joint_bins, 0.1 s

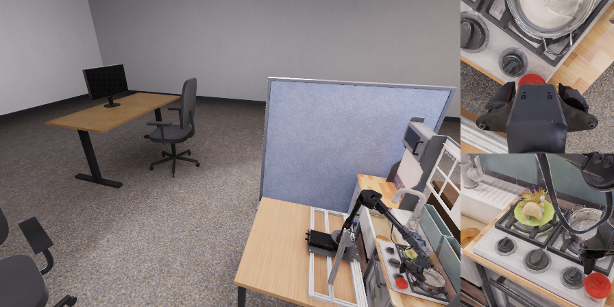R joints -29 7 25 2 58 -66, 257 -132 72, 1 2 -100, 60 -80 -1, 55. Camera -249 -997 997, -31 84 -46, 94 34 0

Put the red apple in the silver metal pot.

127 127 131 128 126 125 255
